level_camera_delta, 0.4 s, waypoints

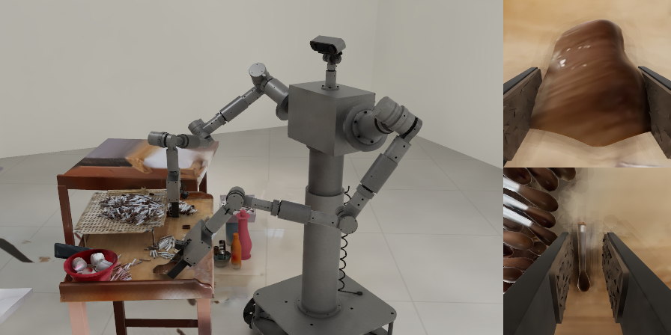R -299 851 1812, 0 100 0, 8 0 -100, 19. L -248 852 1401, -67 74 -6, -9 0 100, 60. Base. Camera 872, 0 34 94, 100 0 0

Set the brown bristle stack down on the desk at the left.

R500507500500500500499 L500500500500500500494 B500500500
